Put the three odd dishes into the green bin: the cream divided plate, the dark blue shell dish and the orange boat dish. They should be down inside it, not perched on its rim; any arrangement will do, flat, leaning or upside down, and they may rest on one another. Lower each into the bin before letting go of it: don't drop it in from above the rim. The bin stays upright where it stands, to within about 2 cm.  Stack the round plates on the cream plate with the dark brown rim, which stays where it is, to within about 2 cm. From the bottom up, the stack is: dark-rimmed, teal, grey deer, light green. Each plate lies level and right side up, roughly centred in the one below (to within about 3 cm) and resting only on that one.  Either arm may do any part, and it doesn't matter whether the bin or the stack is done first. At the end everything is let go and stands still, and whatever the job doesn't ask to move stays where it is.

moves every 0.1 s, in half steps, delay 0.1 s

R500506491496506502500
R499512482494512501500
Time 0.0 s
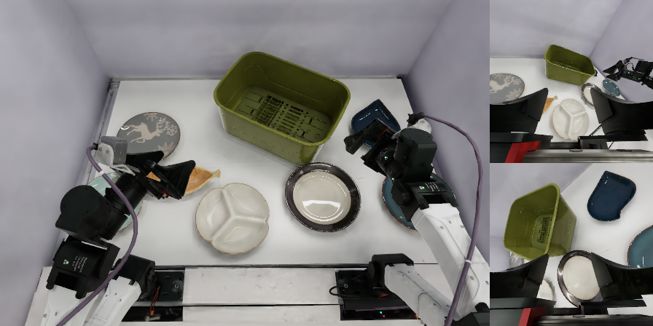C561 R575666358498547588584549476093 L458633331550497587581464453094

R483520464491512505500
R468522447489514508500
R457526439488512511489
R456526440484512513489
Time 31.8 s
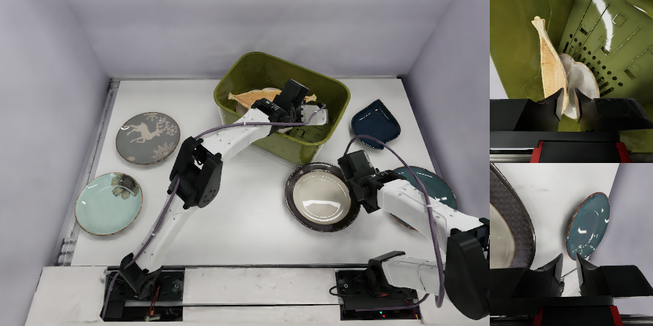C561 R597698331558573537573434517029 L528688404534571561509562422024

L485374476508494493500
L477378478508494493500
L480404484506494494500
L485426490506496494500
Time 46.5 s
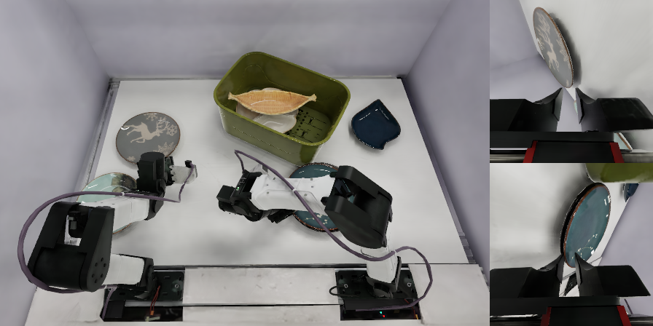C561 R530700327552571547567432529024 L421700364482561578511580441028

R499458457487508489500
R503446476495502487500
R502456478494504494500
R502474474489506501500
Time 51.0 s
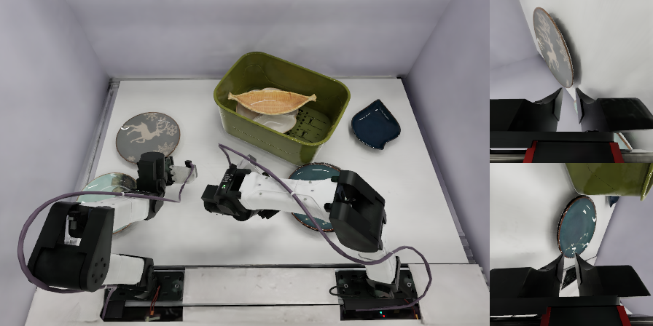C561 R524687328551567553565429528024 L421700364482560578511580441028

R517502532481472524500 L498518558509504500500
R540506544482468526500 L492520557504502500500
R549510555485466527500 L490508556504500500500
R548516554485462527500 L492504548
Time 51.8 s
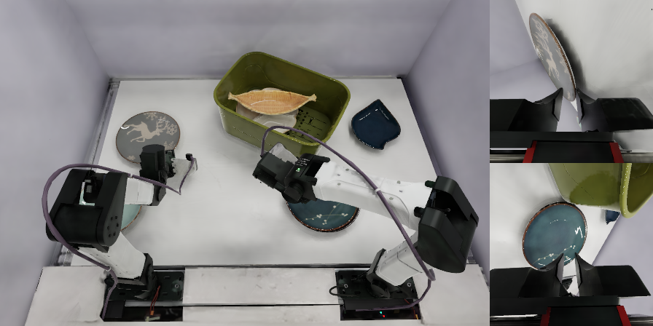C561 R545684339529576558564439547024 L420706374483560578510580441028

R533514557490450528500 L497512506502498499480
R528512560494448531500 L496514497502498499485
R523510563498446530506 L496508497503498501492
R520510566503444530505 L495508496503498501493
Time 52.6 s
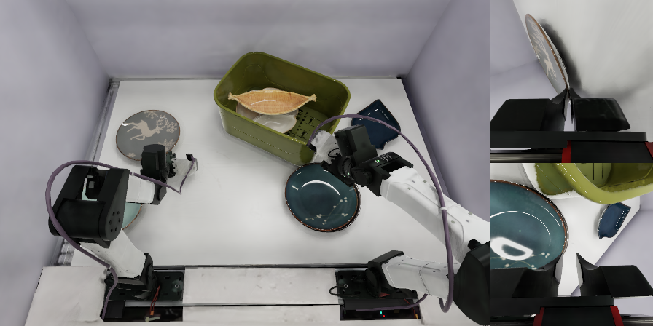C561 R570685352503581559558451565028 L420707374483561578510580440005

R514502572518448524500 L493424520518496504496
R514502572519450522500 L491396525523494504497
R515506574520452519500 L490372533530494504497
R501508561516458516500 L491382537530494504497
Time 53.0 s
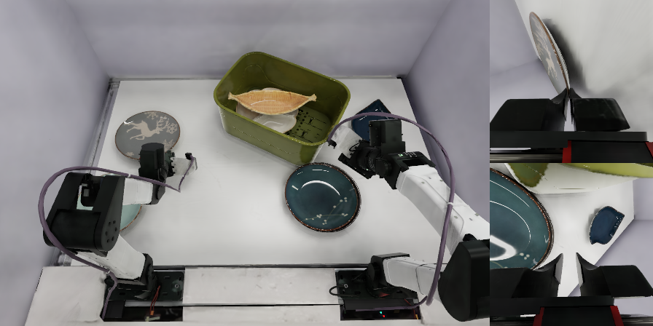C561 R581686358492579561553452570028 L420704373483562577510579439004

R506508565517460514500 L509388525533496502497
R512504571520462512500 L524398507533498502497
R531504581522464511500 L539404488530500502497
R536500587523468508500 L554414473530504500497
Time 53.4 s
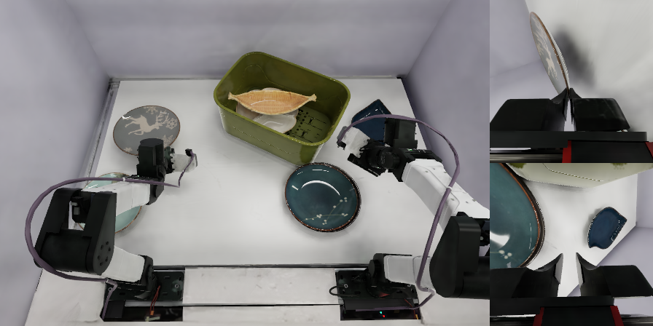C561 R588691362486580558547454575028 L422696372484559579508580441004

R530492593526468506500 L556430465527504499497
R523490592526468506500 L552446462524504498497
R516494583526472506500 L554456461521504497497
R512498576524474507500 L554456461520504496497
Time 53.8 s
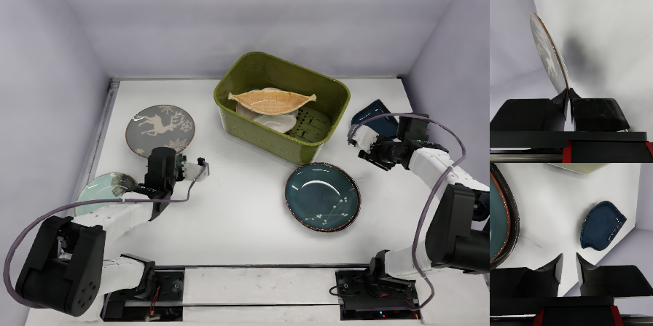C561 R597695369485580558542452577028 L434691364492557582503582443004

R506500570524478507500 L553452464520504496497
R497496561521480509500 L556448465521506493497
R492492552521482509500 L556450465523506492497
R487490546520484512500 L551454465521504493497
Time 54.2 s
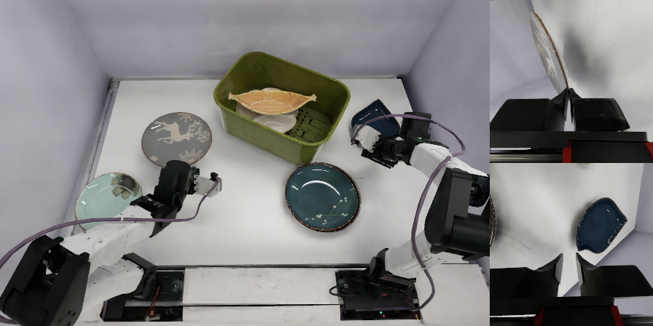C561 R601699373485580558539451578028 L445690356502557582497582443004

R486486544520484512500 L554454466520504491497
R485486540518486513500 L555452468519504489497
R484486538517486514500 L553448468521502488497
R484484538517486514500 L557446471522502486497
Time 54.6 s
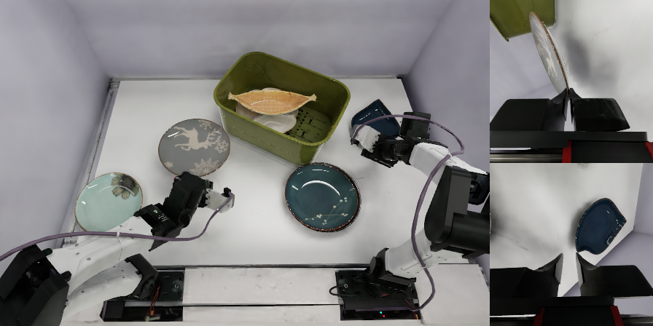C561 R601699374485580558538450578028 L457688347513556581490583444004

R484484538517486514500 L561442474523502483497
R484484538517486514500 L561440478523500483497
R483484536517486514500 L564438479522500481497
R483484536517486514500 L568436479522500481497
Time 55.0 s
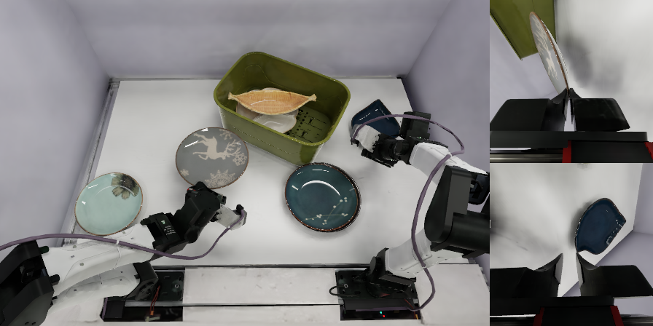C561 R601699374484580558538450578028 L468688339523556579484583446004

R482486535517486514500 L572434481522500481497
R481486531516486512500 L577434483521502480497
R481486528516488512500 L577436483520502478497
R481486528516488512500 L577434483519502476497
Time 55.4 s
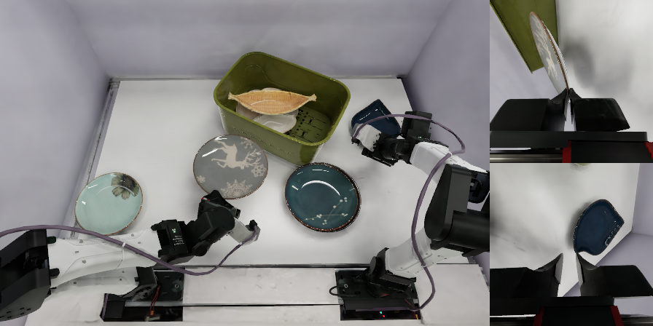C561 R601699375484579559537449578028 L479686331533555577479584449004

R480486527514488513500 L582432483521504475497
R481488524513488511500 L588430481520508473497
R481488524511488512500 L588428486519508472497
R481488524511488512500 L593426486518510470497
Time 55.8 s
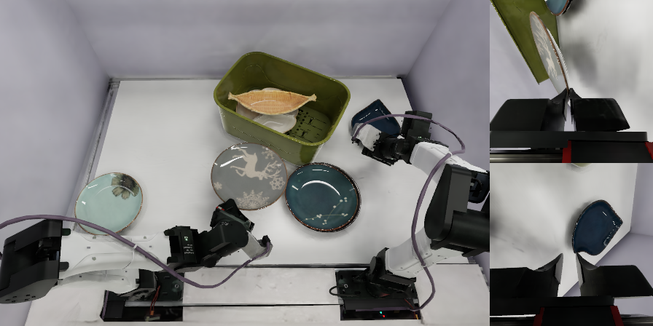C561 R601699375483578560537449577028 L490686324543555572473584452004

R481488524511488512500 L599426485518514470497
R481488524511488512500 L602426483516520471497
R480490522511488512500 L609426479515524469497
R482490521511490512500 L616426478515528469497
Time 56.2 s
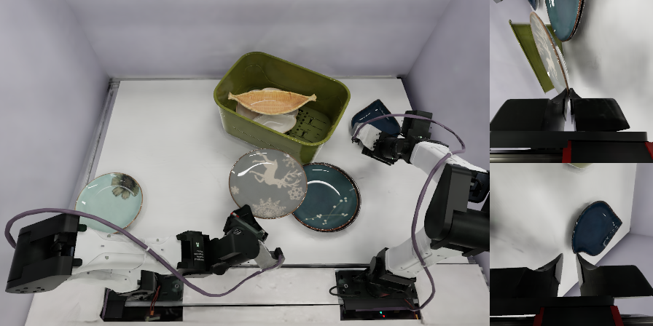C561 R601699376482578560537449577028 L501684320552553567470585457004

R484490516510490510500 L618424479514530467497
R484492513509492509500 L625424486514530467497
R486492512508492507500 L629422493514530467497
R485494510507492508500 L625418500514528467497
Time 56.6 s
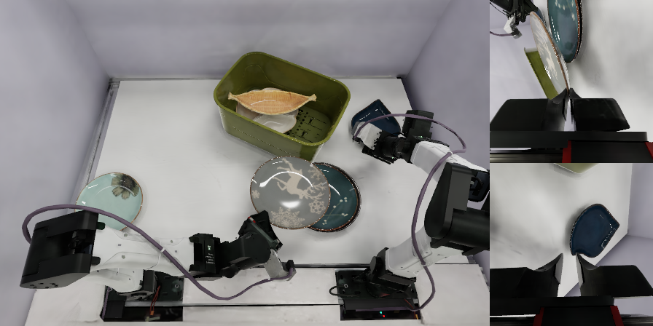C561 R601698377481576562537448577028 L513684315562552558463585462004

R485494510507492508500 L625424516513522470497
R484494509507494508500 L624428530513514474497
R486494508507494508500 L612432541512506475497
R486496508505494509500 L607436553512498475497
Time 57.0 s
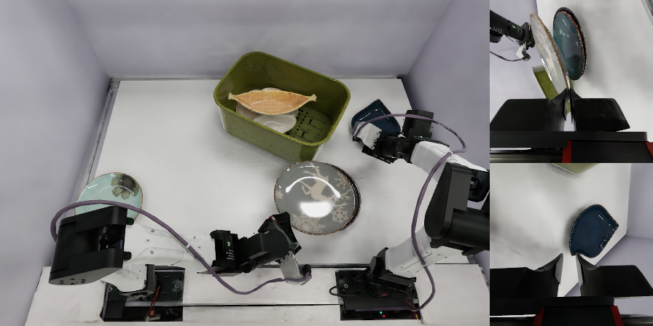C561 R601698377480576562536447577028 L526685315568553550457584468004

R486496508504494507500 L602436561512492475497
R486496508504494507500 L603438567513488474497
R486496508504494507500 L585454559512488473497
R486496508504494507500 L562472546511490471497
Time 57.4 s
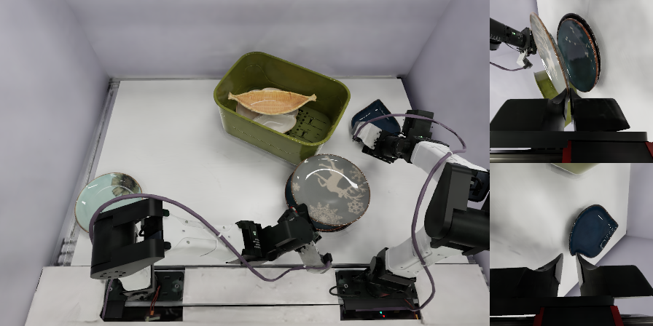C561 R601698377480576562536447577028 L538686322567554551457584467004

R486496508504494507500 L540488531511492474497
R488496507504494507500 L531490524511494474497
R489496506505496504500 L523488517509496479497
R494496506 L516488512508496482497
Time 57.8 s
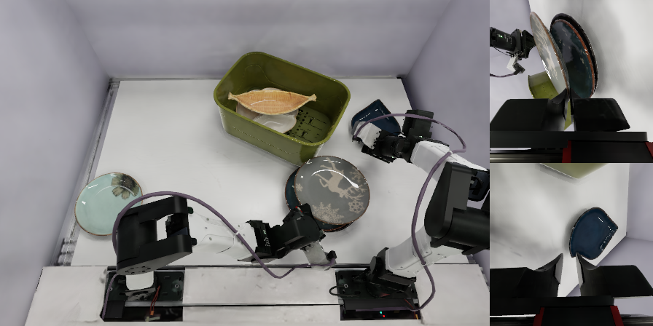C561 R600698378478575562536447577028 L541694324565556552455583466004

R497496504 L512490509506498485497
R496498502 L509494509504498486497
L508500507505498488507
L506506506503498489500
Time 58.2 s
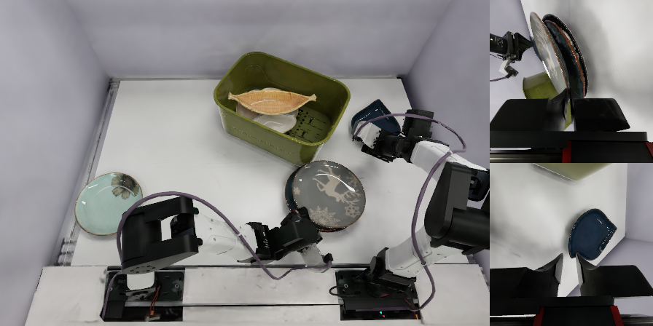C561 R599698378477575563536447577028 L539698323563559550452581466004

L496522500498496501514
L480546493492498514506
L477550492491498516500
L473546492483498527500
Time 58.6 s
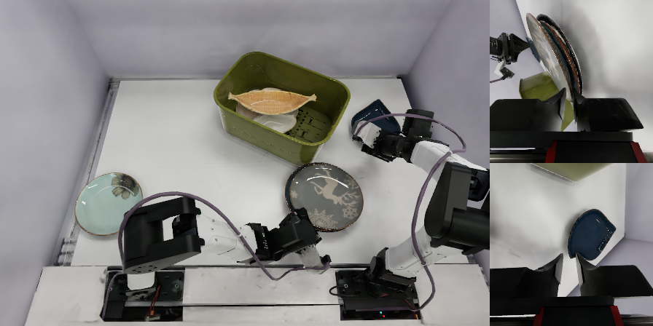C561 R599697379477574563536446576028 L539700322562561549450579465013

R496502497 L467540490476498536500
R498502496 L462542489469496547508
R498502496 L457542487464496554508
R497504495 L462534489464496554511
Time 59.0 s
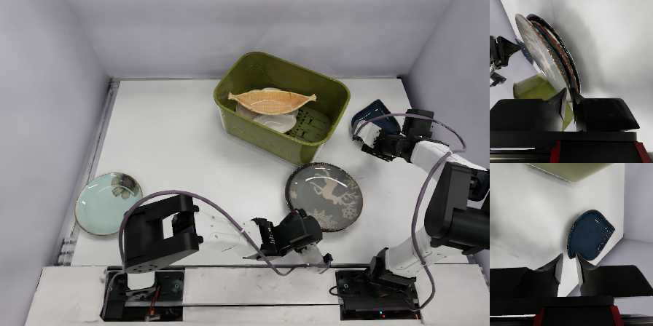C561 R599697379477574564536446576028 L538701322555571545442571459014

R497504495 L467530490464496554505
R498504496 L479514495473496538505
R497504495 L485500497481496524500
R497504495 L487498498489496513500
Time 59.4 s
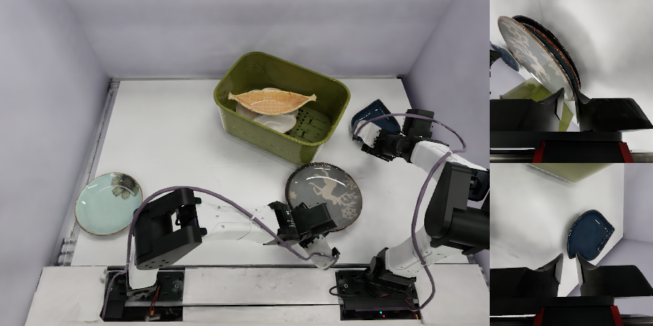C561 R599697379477574564536446576028 L538700322541585534432553450023

R497504495 L485492494495496507500
R497504495 L483488493500496504500
R497504495 L482484492
R497504495 L480484493
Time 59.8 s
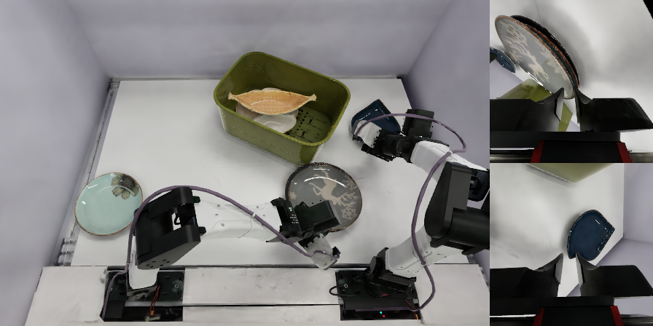C561 R599697379477574564536446576028 L537699321538587532430549449023

R497504495 L478478494
R499504494 L478476494
R497504495 L481474494502496499500
R498502496 L480474493
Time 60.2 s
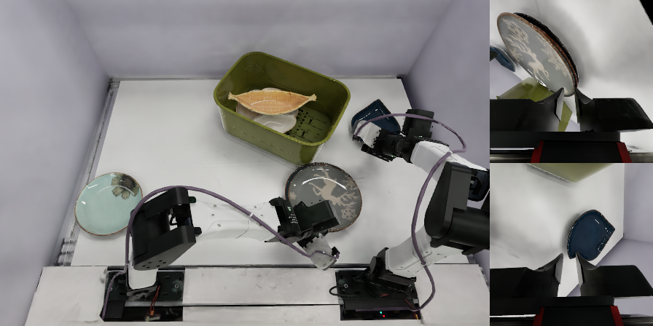C561 R599697379477574564536446576028 L536697321538587532430549448024

R498502496 L480482493502496499500
L481488494
L482496496500498500500
L482502496
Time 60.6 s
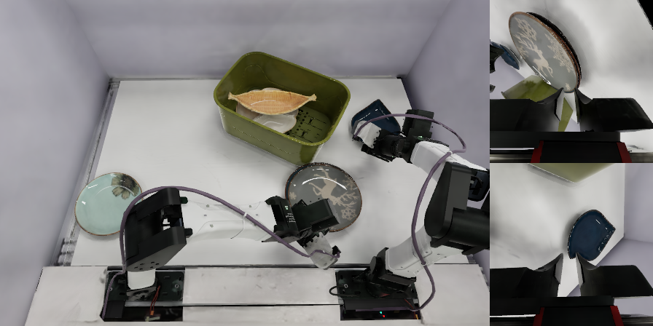C561 R599697379477574563536446576028 L536694320540586532431551448024

L482504496
L486500496
L487500498
L490500499
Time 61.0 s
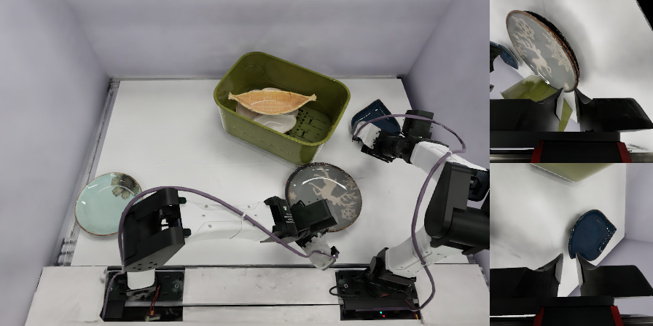C561 R599698378477574563536446576028 L535694320539586532431551448024

L492500498
L492502498
L492502498
L492502498
L492502498
L493502499
L495500498
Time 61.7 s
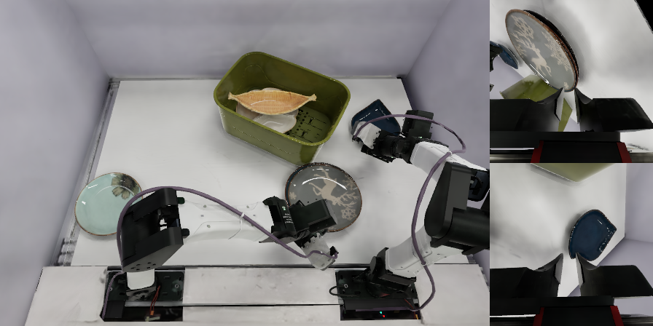C561 R599698378477574563536446576028 L534694320539586532431551448024

hold
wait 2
R502504508504498500500 L485494501501490502500
R500510516509496500500 L471488502502482504500
R506518531509496500500 L449484503504468503500
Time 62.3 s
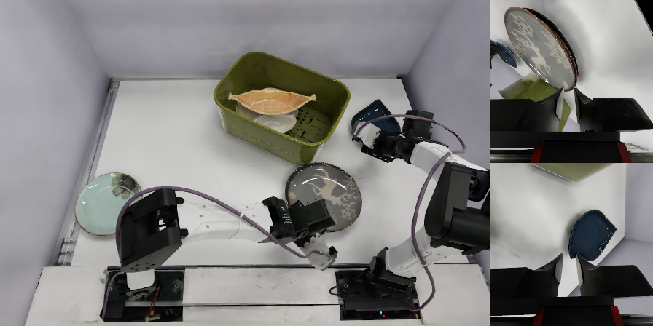C561 R599698378477574563536446576028 L533693320539586533432551447024

R512528546509496500500 L429484504505456502500
R516538550 L412494505505450502500
R521540550503498501500 L401502506505446502500
R521520548 L398510506505446502500
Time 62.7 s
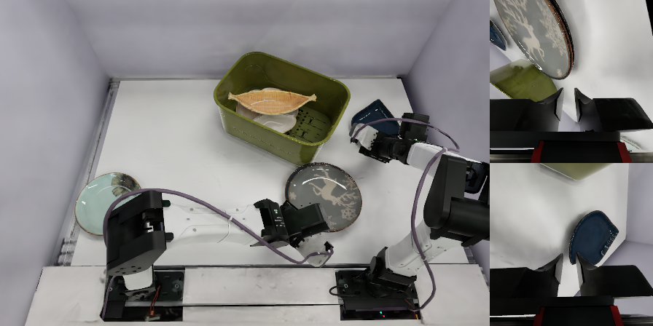C561 R599703381476573564535446576028 L524691320533585541443552436024

R521504548506500499500 L399512503505448502500
R519500540506500499500 L402510501506450503500
R519504535 L405510502506452503500
R516510525 L405508502506452503500
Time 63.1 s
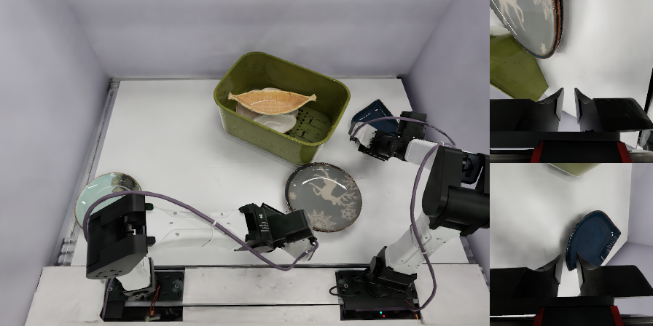C561 R601706385476573564535445576028 L510692320522584549460554426024

R516512521 L401508502506454506500
R511510512503500501479 L396508502506452506500
R506510503501500502479 L393506504506450506500
R504510498501500502478 L390508503508448507505
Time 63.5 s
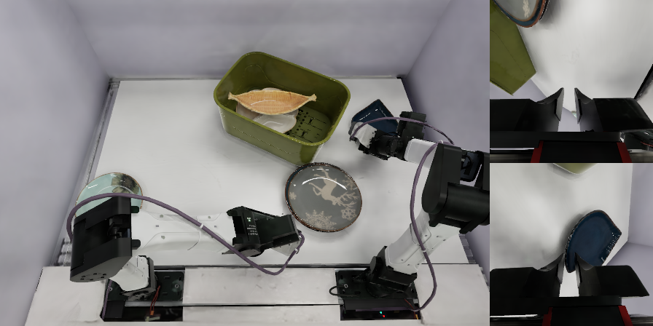C561 R601707385476573564535445576015 L497693319512584553476555420024

R502510495500500500493 L389508506508448507505
R503504496501500502494 L387508507509448509500
R502498499499500503494 L387506507509448509500
R503480505503498501494 L389504506509448509500
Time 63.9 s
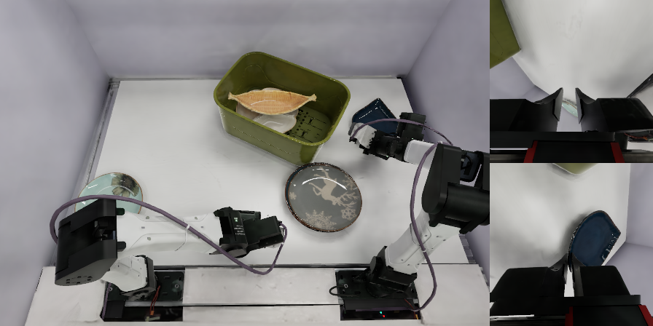C561 R601707386476572565534443575007 L483694318499583556495556417028

R505464513504498500494 L388502504509448509500
R504436516507496501495 L388502504508450510500
R503414519509496500495 L387502502508450511500
R504426516507496501496 L417500502506464511500
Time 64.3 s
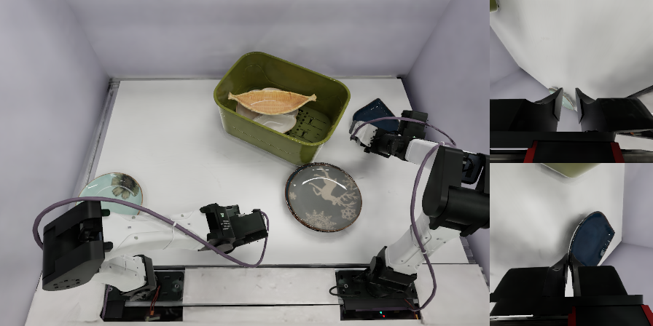C561 R601703386476571566533442575005 L468695319486582556516558420028

R505404518512496500496 L426500502507470512500
R506384524515496499496 L428500503507472512500
R508368527518496499496 L424500503507472512500
R510348540528496496496 L418500504507470512500
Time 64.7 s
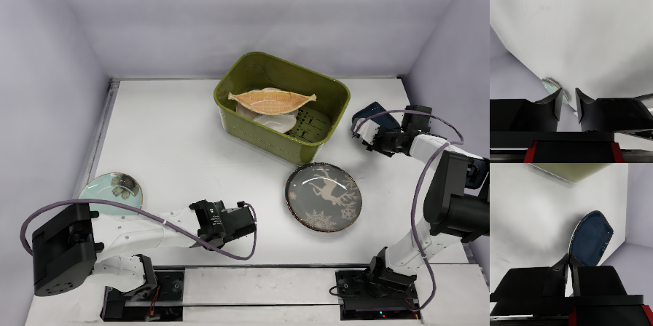C561 R600698383474575561534448578005 L459696319477581555528559425028

R513340545534496495496 L416498505507468512500
R513356545534496495496 L422498504505472513500
R514382547531498494496 L415498503504468516500
R516404550530498493496 L408498503504466516500
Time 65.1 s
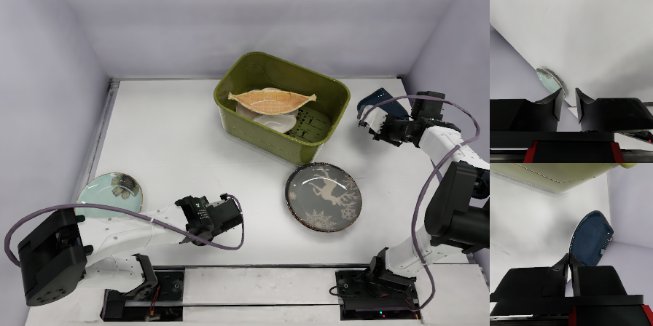C561 R600685384474572565533444576005 L449696319469579552540561431028

R516422546528498494496 L397498504504462516500
R515430544526498493496 L394496501505460513500
R515430544526498493496 L403496503505464513500
R515430544526498493496 L417496502503468514500
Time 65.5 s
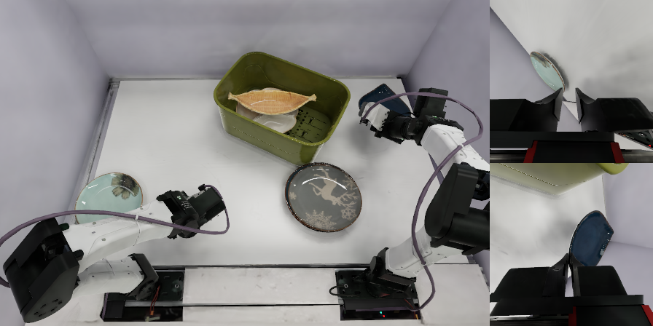C561 R600683385474571566533443575005 L435697320458578546554563443028

R515430544526498493496 L442498502499482514500
R515430544526498493496 L452500504499486514500
R514434542526498493496 L457502505500488512500
R511450533520498496496 L457502505500488512500
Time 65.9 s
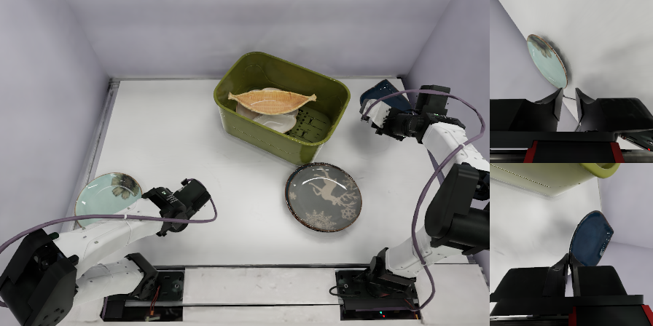C561 R601679387475569568533440573005 L427697319451577541560564452028

R509468520514498497496 L461502503500490512500
R504482511510498497496 L467502502498494513500
R503484510508498498496 L469504501497494511500
R503484510508498498496 L470504500497494511500
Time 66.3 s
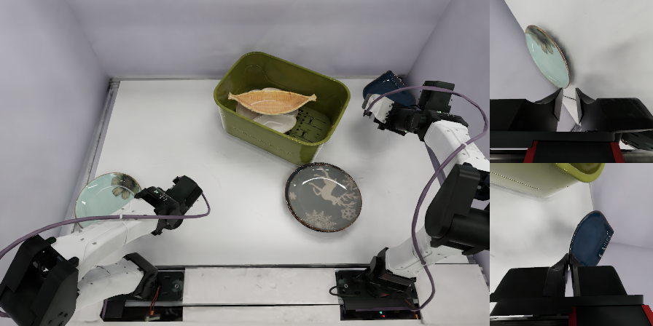C561 R601676389475566571532437570005 L422698319448576539563565457028

R503484510508498498496 L475502500497496511500
R503484510508498498496 L478502498495498512500
R503484510508498498496 L479504495495498512500
R503484510508498498496 L478502494495498512500
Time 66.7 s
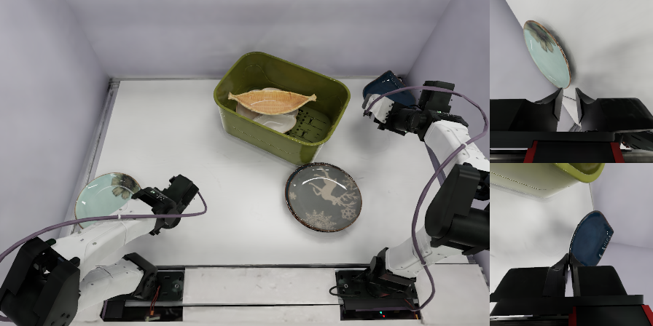C561 R601676390475566571532437570005 L421699319447576537564565459028

R502484508508498498496 L479500495495498512500
R501488506505498497496 L483498498495500512500
R500490504 L486496499495500512500
R499492503 L486496499495500512500
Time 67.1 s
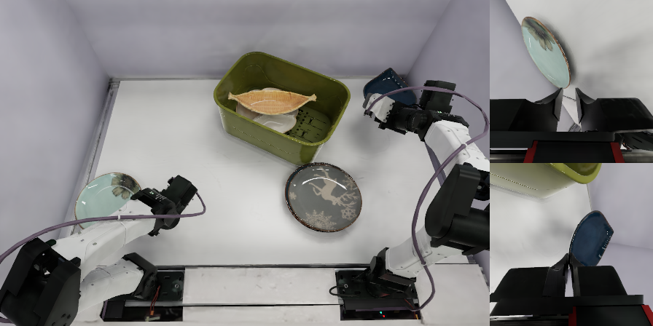C561 R602675390475565572532435569005 L420700319446576537565565460028

R501492502 L486498499495500512500
R501492502 L486496499495500512500
R501492502 L486498499495500512500
R501492502 L486498499495500512500
R501492502 L486498499494502510500
R499492503 L486498499492500511500
R499492503 L486498496492500511500
R501494502 L487498498494500510500
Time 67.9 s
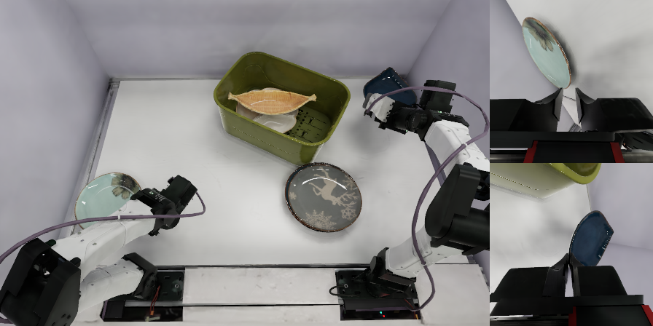C561 R602675390475565572531435569005 L420700319446576537565565460028

R500496500 L487498498494500510500
R500496500 L487498498494502510500
L487498498494500510500
L487498498494500510500
L487498498494500510500
L487498498494500510500
L487498498494500510500
L487498498494500510500
L492498498496502509500
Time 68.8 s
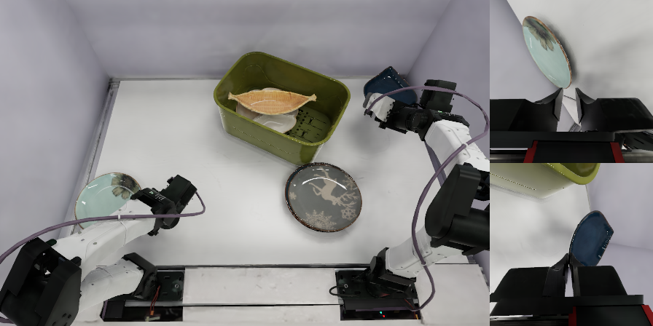C561 R602675391475564572531434569005 L419700319445575536564566460028

L495498498497502506500
L496498497
L496498497
hold
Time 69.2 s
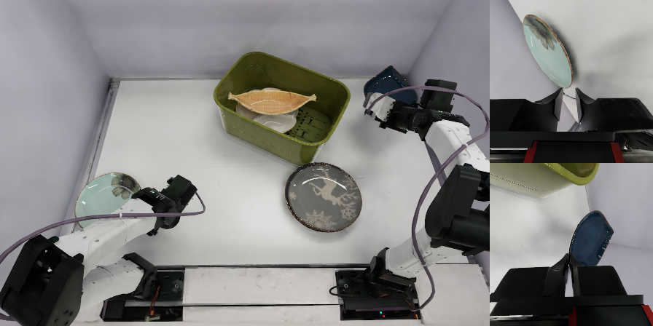C561 R602674391475564573531434569005 L418699319444575536562567459028

R491500487495500503496
R481500474489500506496
R465474465491498509496
R450452459493494513496
R433430469501486513496
R419418481507478512496
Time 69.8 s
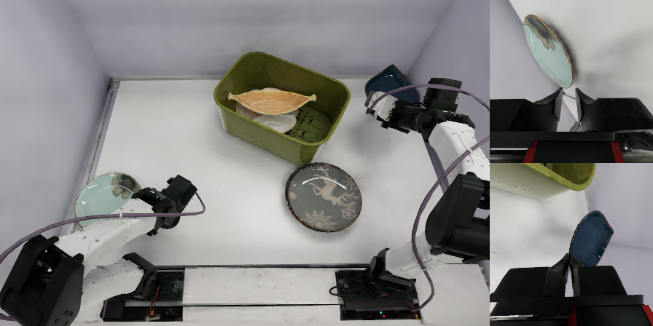C561 R600668387474563573531434568005 L418699319443574536562567459028

R406438490502470508496
R402468492495464503496
R400500493488462500496
R400522493485462497496
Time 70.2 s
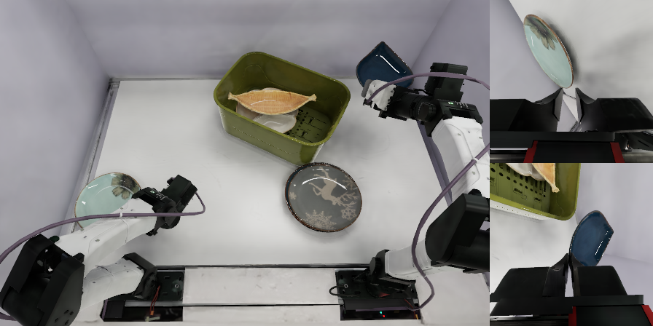C561 R588653388464556574522428565005 L418699319443574536562567459028

R400534496482464496496
R398538501484466495496
R399546503484466495496
R400552500484468495496
